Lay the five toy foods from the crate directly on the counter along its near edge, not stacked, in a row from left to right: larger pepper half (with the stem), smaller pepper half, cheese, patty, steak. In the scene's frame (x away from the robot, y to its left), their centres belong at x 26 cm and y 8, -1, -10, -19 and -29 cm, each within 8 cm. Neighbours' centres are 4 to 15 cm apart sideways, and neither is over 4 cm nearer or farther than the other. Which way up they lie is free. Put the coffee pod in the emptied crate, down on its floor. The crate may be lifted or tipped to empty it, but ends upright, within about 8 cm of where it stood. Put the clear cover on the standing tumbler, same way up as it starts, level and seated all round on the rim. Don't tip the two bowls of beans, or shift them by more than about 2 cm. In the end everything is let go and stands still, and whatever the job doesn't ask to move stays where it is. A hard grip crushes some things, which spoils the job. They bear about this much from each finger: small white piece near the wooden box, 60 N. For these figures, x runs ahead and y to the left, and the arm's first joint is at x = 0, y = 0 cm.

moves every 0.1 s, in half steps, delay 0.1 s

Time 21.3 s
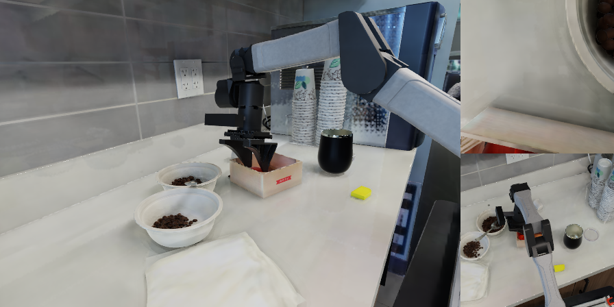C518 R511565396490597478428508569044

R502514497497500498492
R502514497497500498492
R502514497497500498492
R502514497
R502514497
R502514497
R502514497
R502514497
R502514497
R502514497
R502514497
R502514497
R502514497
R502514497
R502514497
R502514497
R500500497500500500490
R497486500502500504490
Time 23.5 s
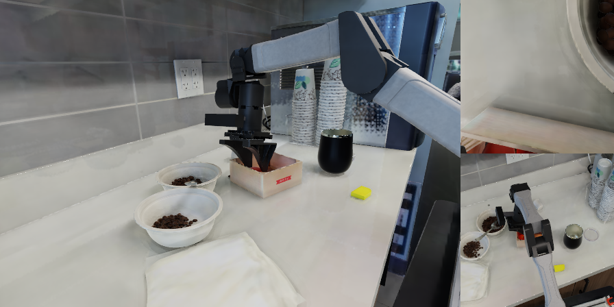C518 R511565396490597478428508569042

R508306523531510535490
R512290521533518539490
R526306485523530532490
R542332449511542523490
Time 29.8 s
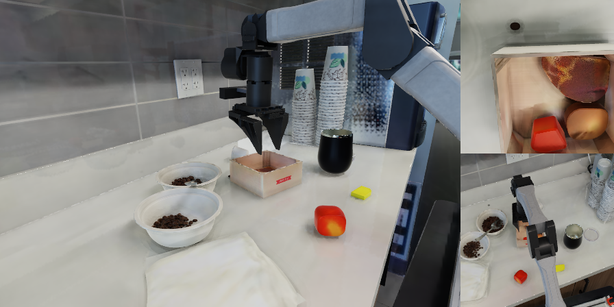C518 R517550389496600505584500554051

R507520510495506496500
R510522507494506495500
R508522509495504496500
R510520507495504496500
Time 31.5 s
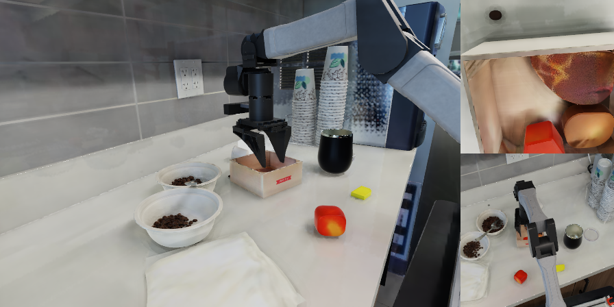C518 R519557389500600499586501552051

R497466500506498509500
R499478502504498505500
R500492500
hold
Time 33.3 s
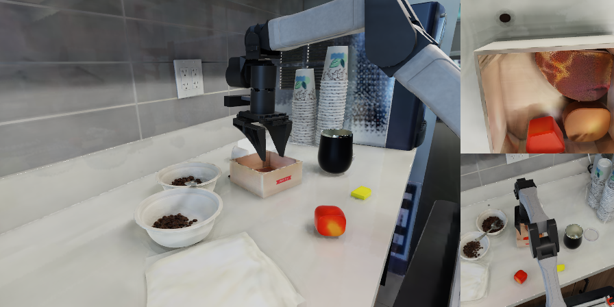C518 R519556389498600499585502553051

R510570490487500483500
R508548493493500490500
R504538495496500492500
R504530495496500492500
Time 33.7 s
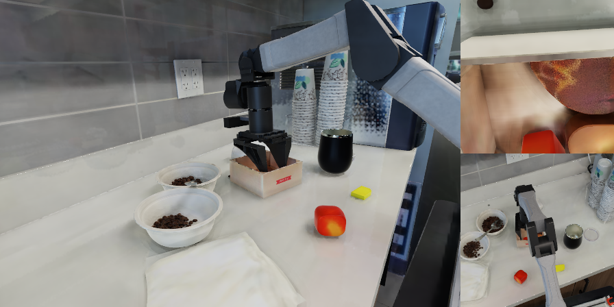C518 R520564387504600493585500553051

R502528497498500493500
R501524498
R501520498
R501520498
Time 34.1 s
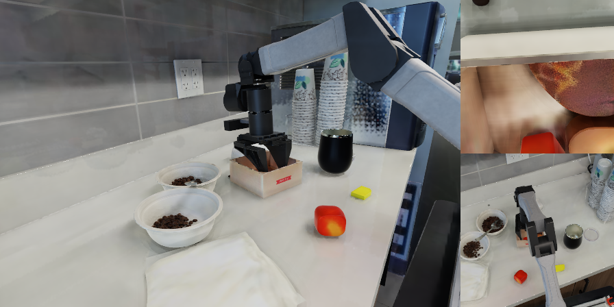C518 R521566387505600492585500553051

R501520498
R501518498
R501514498
R500506500
hold
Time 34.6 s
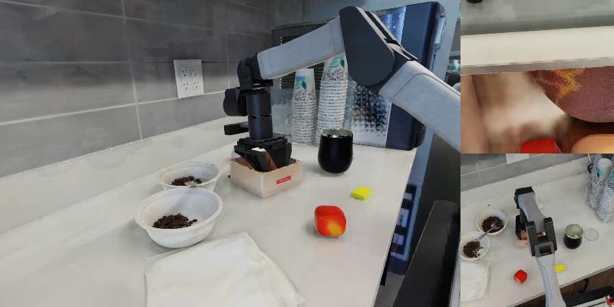C518 R521568387506599491585500553051

hold
hold
R500500503500500500484
R499500502500500500484
R499500502500500500494
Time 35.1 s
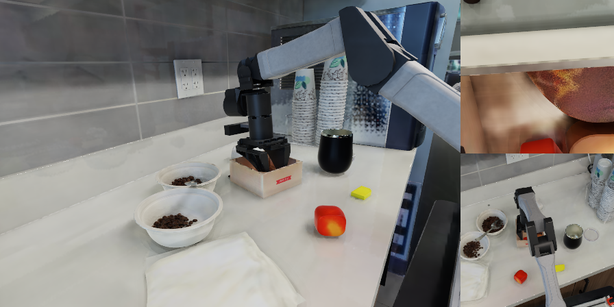C518 R521568387506599491585499553042

R499500502500500500495
R499500502500500500495
R499500502500500500505
hold
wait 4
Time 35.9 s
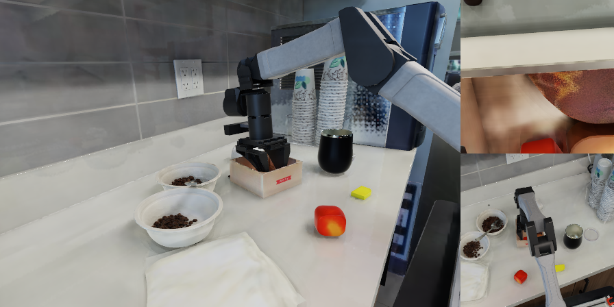C518 R521568387506599491585499553042

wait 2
R498484503503500502500
R495470504505500506500
R491444508511500513500
R488420509515500516500
R481392516522500524500
R472366524529500531500
R488312513533500537500
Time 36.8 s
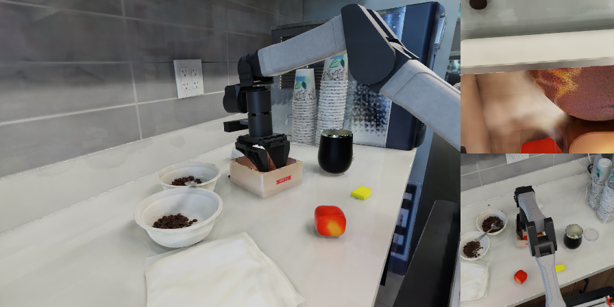C518 R520565388504600494585500553042

R504272498534498538500
R535308469524498525500
R560364449514496515500
R580442435503496502500
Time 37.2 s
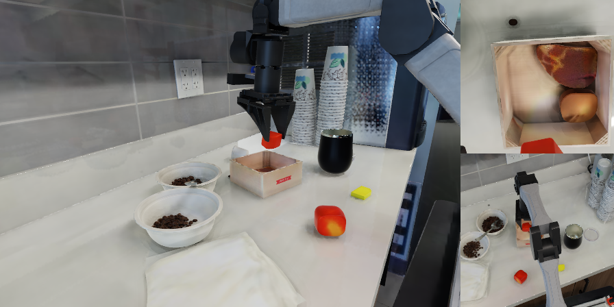C518 R521540387491599507585504553042

R587498432496496495500
R586522437
R589520439
R595528436502496501500
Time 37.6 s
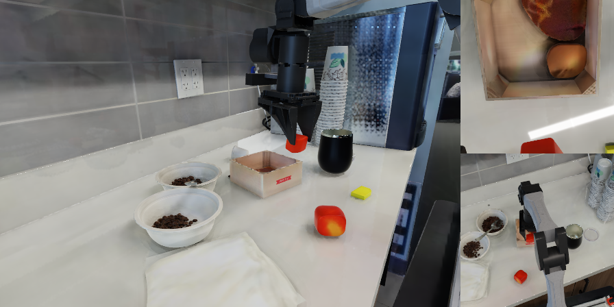C518 R534543376495600503585503553042

R596542434500494497500
R593568434492494491500
R586588437485494487500
R565578456488494489500
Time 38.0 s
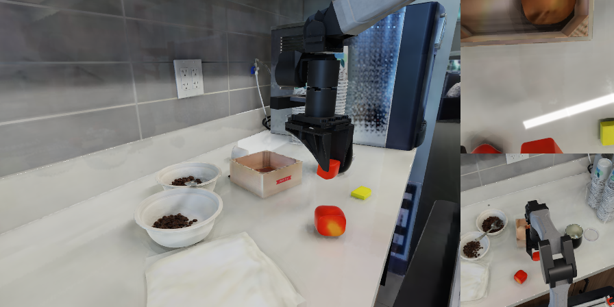C518 R548555366500600499584501554042

R544560470494494495500
R522540487497496498500
R519532487494496495500
R516522489494498495500
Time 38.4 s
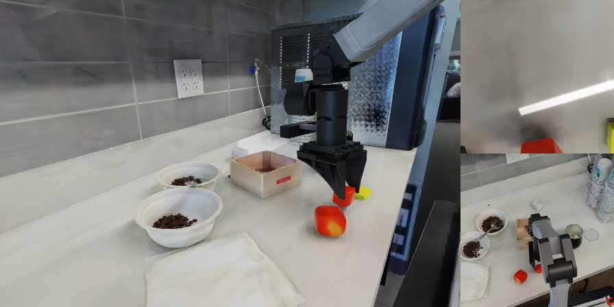C518 R553566362504600494583500555042

R516514489495498496500
R514506491
R513502492
R513500492
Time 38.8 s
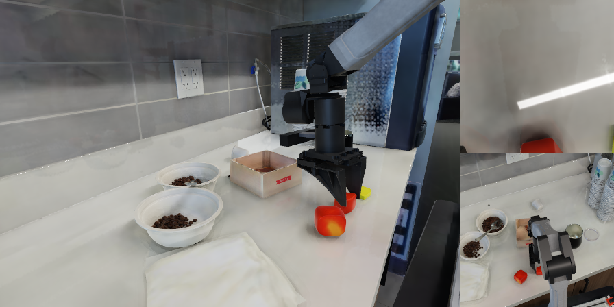C518 R553569362506599492583499555042

R513500492
R513500492
R513500492
R510500493
R510500493
R509500494
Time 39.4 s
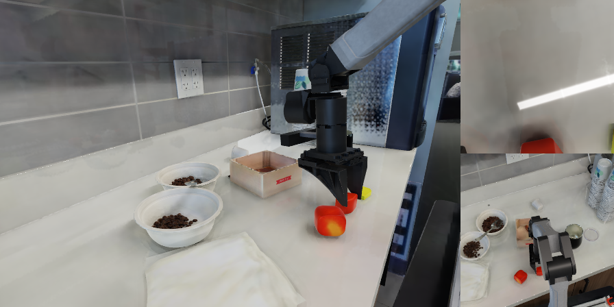C518 R554569361506599492583500556042

R506500495
R506500495
R506500495
R505500496
R505500496
R504500498
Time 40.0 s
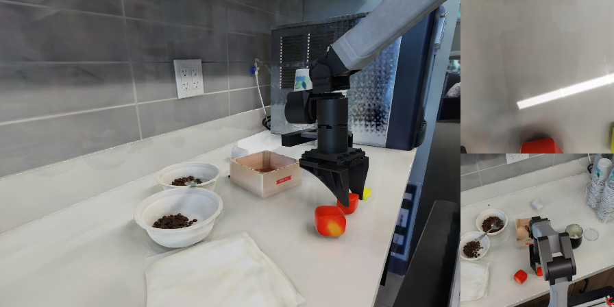C518 R554569361506599492583500556042

R504500498
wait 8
R502500497500500500514
R502500497500500500512
R500498500500500500507
R492492507
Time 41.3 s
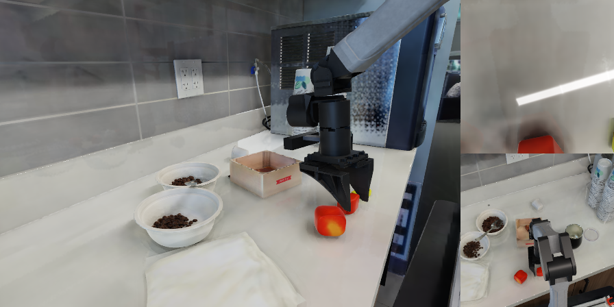C518 R556570360507599490583499556054

R491492508
R490492510
R490492510
R487478515510500507500
R484466518513500512500
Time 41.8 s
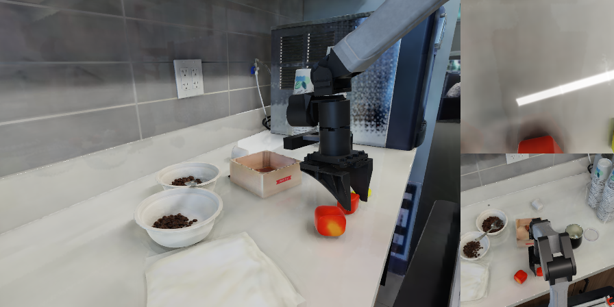C518 R556570360507599491583499556052

R477454525518500516500
R468446533520500520500
R454436548519498519500
R446428557517498515500
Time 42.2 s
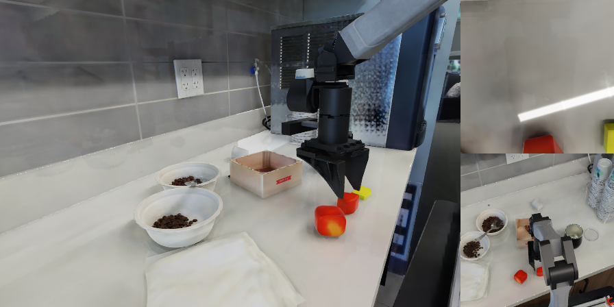C518 R552564364500600499583501556052

R435432579513496512493
R430448592510494507493
R428478604506494502482
R431494608506492502488
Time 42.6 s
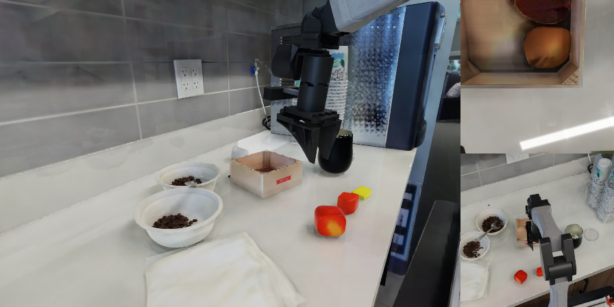C518 R540551378491599509582502558040

R440502598504492501480
R450506585503492500492
R472512554498492496477
R489518529494494491488
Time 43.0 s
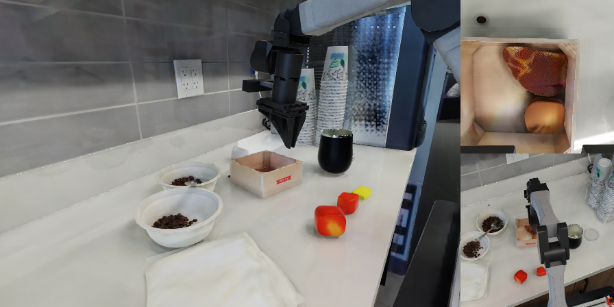C518 R529549395489599512580502560008

R501518508492496491495
R501516506495498494500
R502514501
R503514500
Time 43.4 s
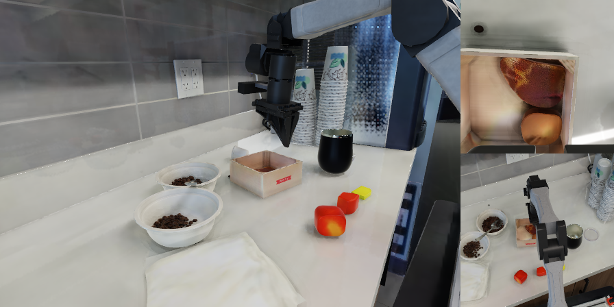C518 R529550397491599511579501562000

R501516498
R502516497495498496500
R501514498
R501508498
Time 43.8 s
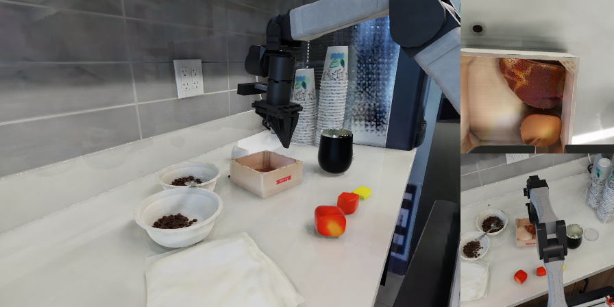C518 R529551397492599510578500562000

R501504498
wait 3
R499512502498502499500
R499526502
R496548502495504496500
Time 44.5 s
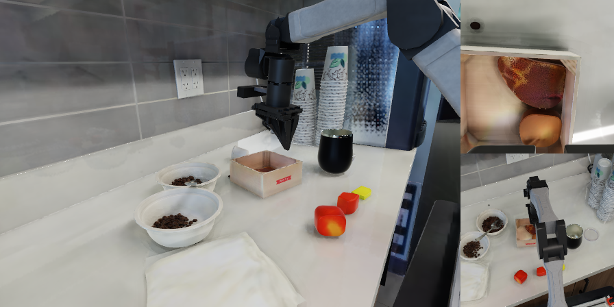C518 R529552397493599509578500563000

R495564504495506496500
R500580500492508494500
R505586494489508492500
R509574487487506491500
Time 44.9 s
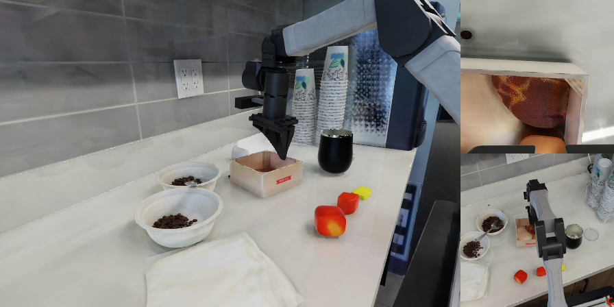C518 R527560399493599508579500562000

R512564484487506491500
R510552483489504492500
R509548484489504492500
R508536486492504494500
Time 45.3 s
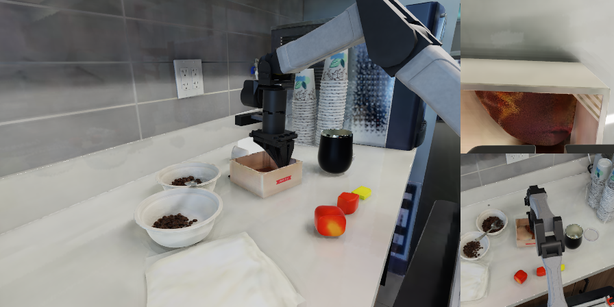C518 R528568399497600503579500561000

R508534486492504494500
R501534481492504494500
R495534476492502494500
R484534468492502494500
R476536462492502494500
R468534456492502494500
R461534452494502495500
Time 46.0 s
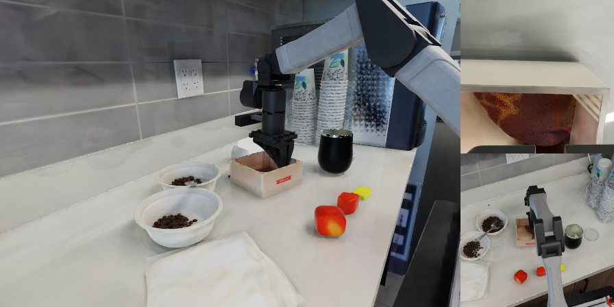C518 R528568398499600504580498561000

R456536445492502497500
R456536445491502496500
R461536449490502497500
R464534451490504497500
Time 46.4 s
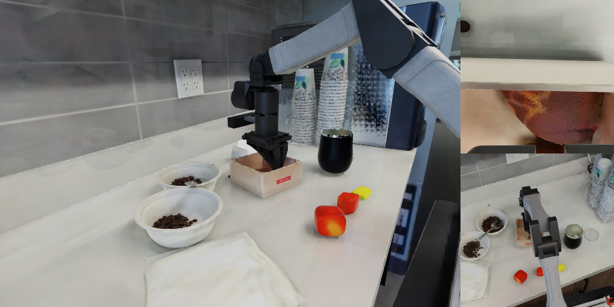C518 R523568395500600506579496561000

R475512467493504502500
R483492480497504508500
R489462494502504514500
R494432505509502519500
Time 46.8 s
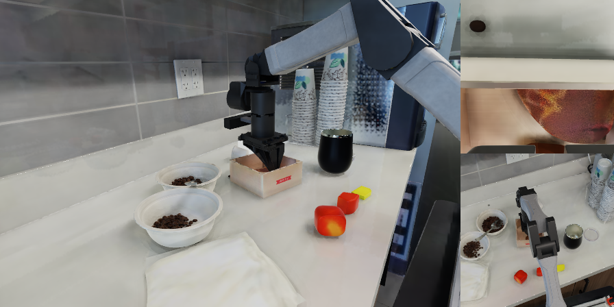C518 R522568393500600506580496560000

R492408507514500525540
R492388511520500530540
R493410510517500525540
R492444504510498517535
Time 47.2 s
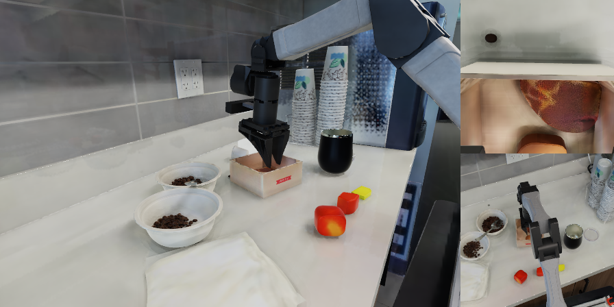C518 R521559395492599512580499560039

R495478494503498510518
R496490489501498506507
R498490489
R498488489
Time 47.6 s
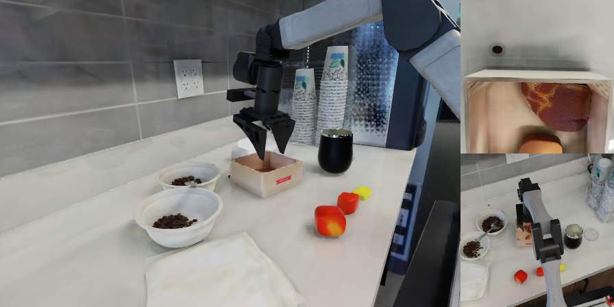C518 R520555396488598515580500560065

R498488489
R497488490
R497484490501498506500
R495480494502498507500
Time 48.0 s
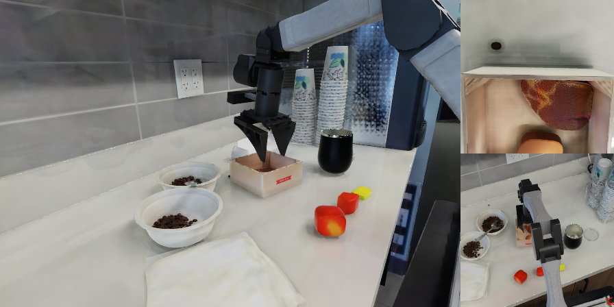C518 R521556396489598514580501560065

R495482496502500507500
R497490498
hold
R500506497
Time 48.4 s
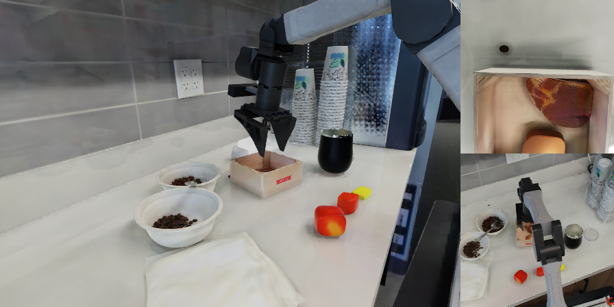C518 R520553395485598516580503560065

R500506500
R500504500
R500504500
R500504500
R500504500
R500504500
R500504500
R500504500
R502520501496500495500
R500536503494498491500
R503560500491498486500
R505582496486498482500
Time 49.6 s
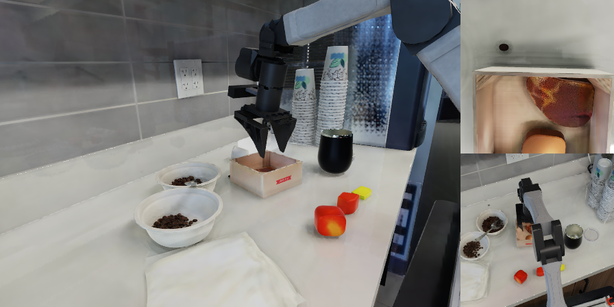C518 R520555395486598514580502560065

R508584496486500482500
R510576497487500483500
R508556499491500486500
R507544500493500490500
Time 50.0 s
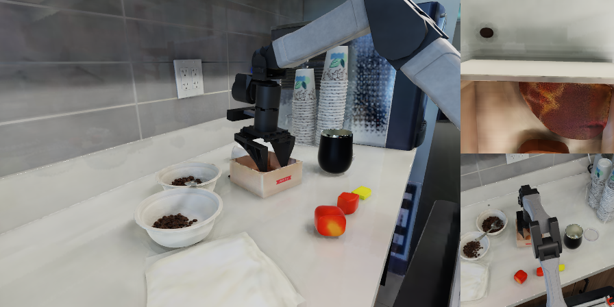C518 R521566394494600507580501560065

R503534502496500492500
R503528502498500493500
R503524502498500493500
R503522502496500495500
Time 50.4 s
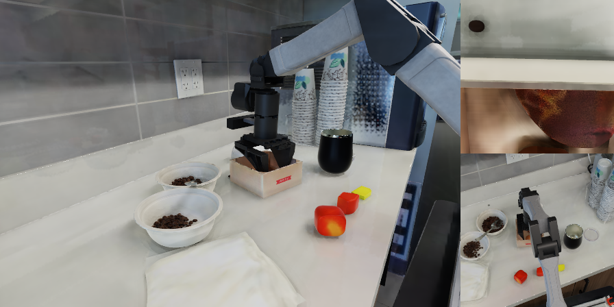C518 R522569393496600504580501560065

R503520502496500495500
R502518504
R500516503
R499516504
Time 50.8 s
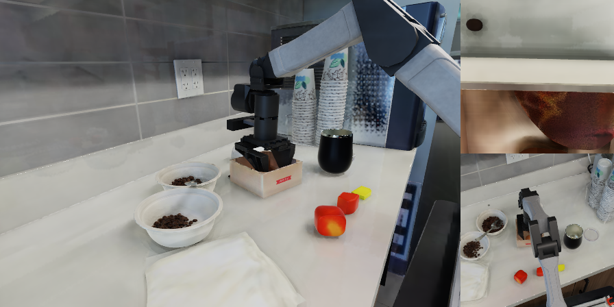C518 R522570393496600504580501560065

R499512504
R499504504
R499498504
R500498503
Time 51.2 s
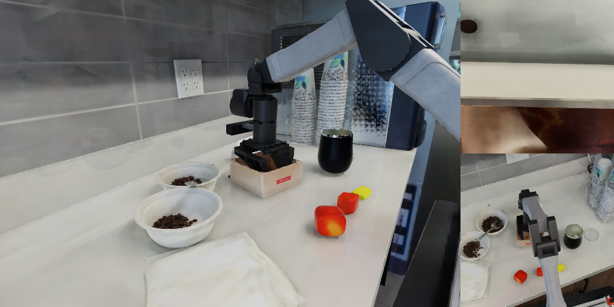C518 R522572393497600503580500560065

hold
hold
hold
R503500500501500498476
R503500500501500498476
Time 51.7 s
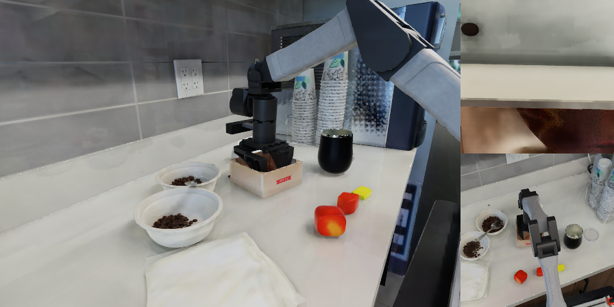C518 R522572394497600503580500560058

R503500500501500498489
R503500500500500500492
R503500500500500500492
R501500498501500498492
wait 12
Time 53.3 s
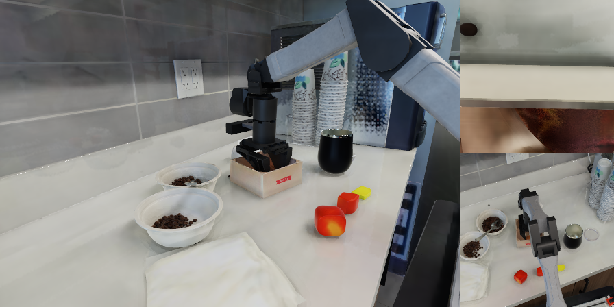C518 R522572394498600504580499560049

hold
R500484500500500503490
R496468505505498506490
R490444510511498513490
R485418514514498518490
R469390525520498527490
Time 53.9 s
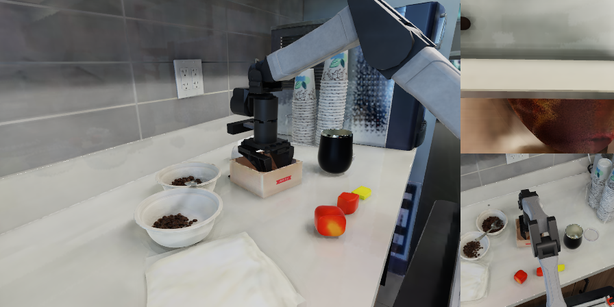C518 R523571394499600505580497560049

R458372534525498533490
R473320517529484534490
R492272497533468532490
R537310477527448520490
